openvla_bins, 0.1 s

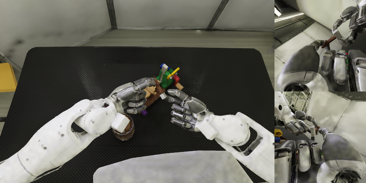R 93 9 602, -82 -53 -22, 42 -30 -86, 30, tips -41 -77 199, -37 -113 198, -18 -77 99, 1 -78 93, 19 -85 82. L 53 -29 597, 93 -28 -24, 24 -6 97, 14, tips -43 87 193, -43 109 194, -21 74 101, -1 77 95, 18 83 84. Camera 786, 0 -42 -91

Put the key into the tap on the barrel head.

127 127 128 128 128 128 87 128 128 128 128 128 128 128 128 128 128 128 128 128 128 128 128 128 128 128 128 128 0 128 128 128 128 128 128 128 128 128 128 128 128 128 128 128
